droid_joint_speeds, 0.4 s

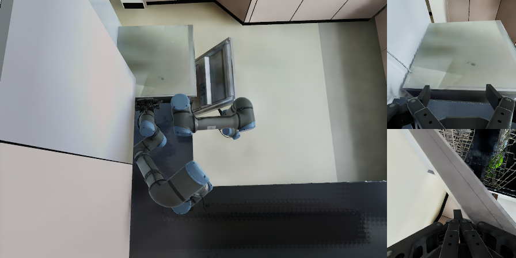R joints -265 -188 -90 -46 154 107, -319 -438 416, 43 -86 -25, 34 -11 94, 0. L joints -142 -100 -121 0 68 24, 200 -323 1075, 13 -77 -62, -99 -10 -9, 87. Camera -76 141 2418, 0 -20 -98, -100 2 0

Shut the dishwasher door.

[0.01, 0.05, -0.11, -0.04, 0.00, 0.01, 1.00, 0.00, 0.00, 0.00, 0.00, 0.00, 0.00, 0.01]
